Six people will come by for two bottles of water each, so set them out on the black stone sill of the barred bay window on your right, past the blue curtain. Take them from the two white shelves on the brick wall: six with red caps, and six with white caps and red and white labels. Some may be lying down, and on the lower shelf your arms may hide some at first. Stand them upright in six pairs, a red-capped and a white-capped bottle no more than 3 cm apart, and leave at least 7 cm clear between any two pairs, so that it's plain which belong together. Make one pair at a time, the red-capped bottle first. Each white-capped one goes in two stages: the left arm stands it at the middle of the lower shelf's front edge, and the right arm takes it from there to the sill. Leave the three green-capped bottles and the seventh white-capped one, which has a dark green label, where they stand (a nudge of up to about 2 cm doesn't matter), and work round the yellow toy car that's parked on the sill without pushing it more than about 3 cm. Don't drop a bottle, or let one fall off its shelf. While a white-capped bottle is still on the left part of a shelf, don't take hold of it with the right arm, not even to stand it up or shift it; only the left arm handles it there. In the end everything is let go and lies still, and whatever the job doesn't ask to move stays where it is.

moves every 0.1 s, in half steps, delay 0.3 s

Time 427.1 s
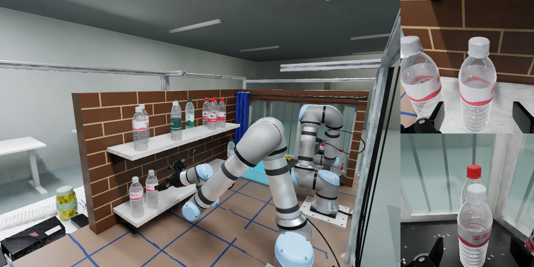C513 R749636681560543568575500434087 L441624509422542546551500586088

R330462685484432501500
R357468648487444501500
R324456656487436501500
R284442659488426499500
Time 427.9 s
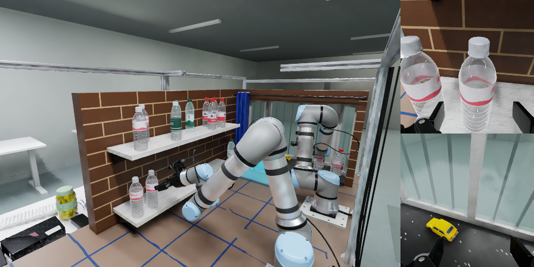C513 R716628716524550583597495475087 L441624509422542546551500586088

R225406591493422500500
R293428559496442499500
R237404551496430502500
R298426533497446500500
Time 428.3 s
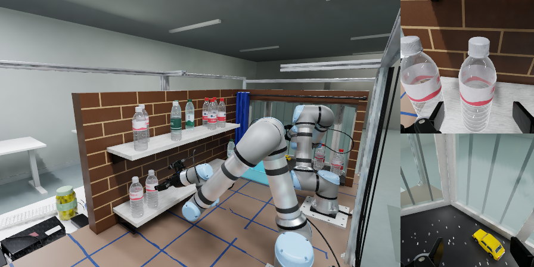C513 R691621729502553585600495501087 L441624509422542546551500586088

R235396520498432503500
R295418509499448502500
R236388488498432503500
R297412486499448502500
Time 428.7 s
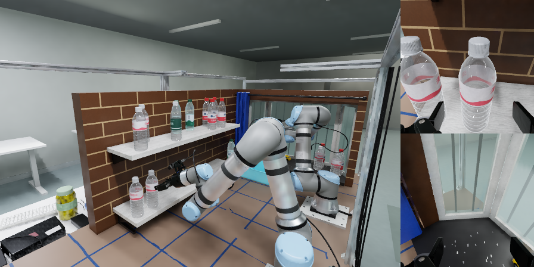C513 R659609737477555580595496530087 L441624509422542546551500586088

R242382460499432504500
R301408464500448503500
R249376433501434506500
R309404442500450503500
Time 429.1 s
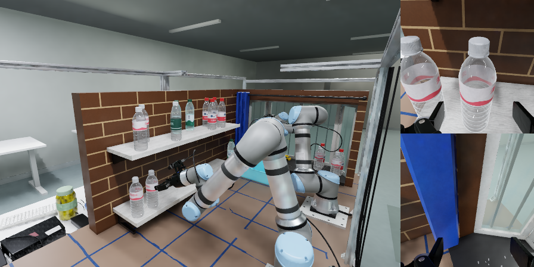C513 R631598736457555572585497553087 L441624509422542546551500586088

R264374409501438506500
R321402426501452506500
R283374391502440507500
R336402412502454507500
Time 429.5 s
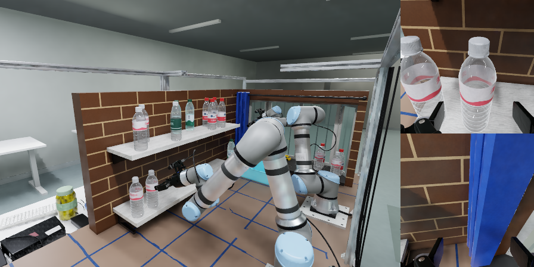C513 R605584730440554559569498572087 L441624509422542546551500586088

R305376377501444508500
R290358347503438510500
R331382369501450508500
R325370347503446510500
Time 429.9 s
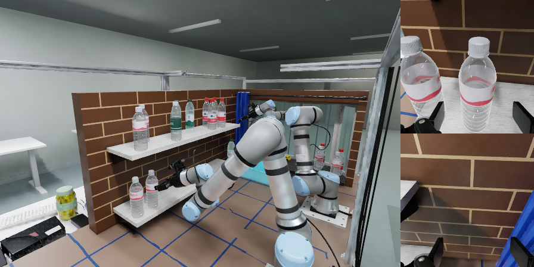C513 R581571718427552545552499585087 L441624509422542546551500586088

R334368337503446512500
R372396370503458510500
R380396363502458511500
R394404370501462508500
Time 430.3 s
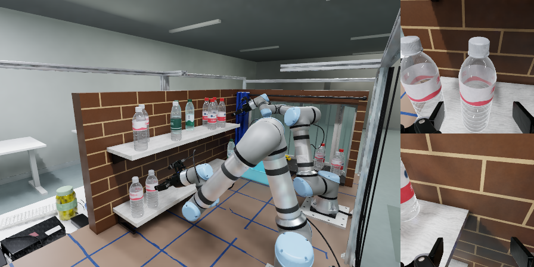C513 R559555701417548527531500595087 L441624509422542546551500586088

R408414378501466508500
R428430402500472507500
R452454433501482506500
R472472460500488503500
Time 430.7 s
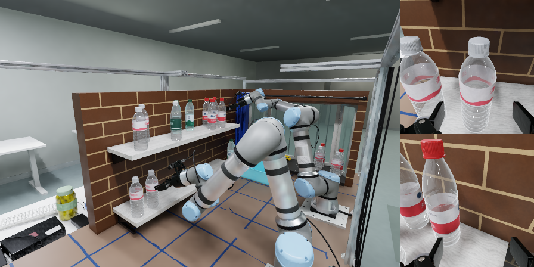C513 R545543685411544513514500599087 L441624509422542546551500586088

R485486479500494503500
R493494490
R496498495
hold
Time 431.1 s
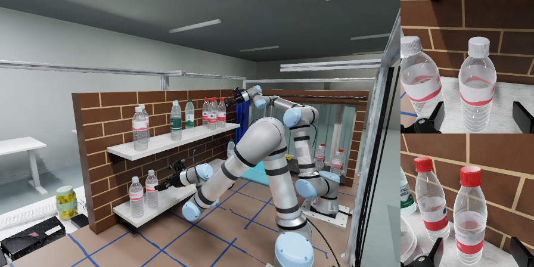C513 R539537677410542506507500600087 L441624509422542546551500586088

hold
hold
hold
hold
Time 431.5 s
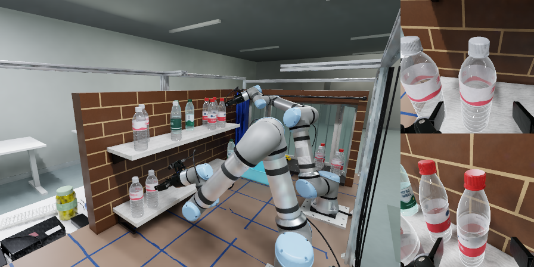C513 R539537677409542505506500600087 L441624509422542546551500586088

R464516506
R392550508
R355568508
R369560506
R406544503
R446524500
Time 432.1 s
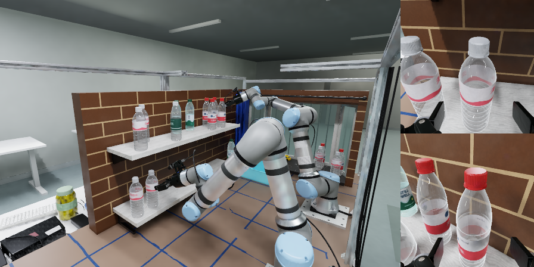C513 R532540677409542505506500600087 L441624509422542546551500586088

R473512500
R487504501
R494502501
hold
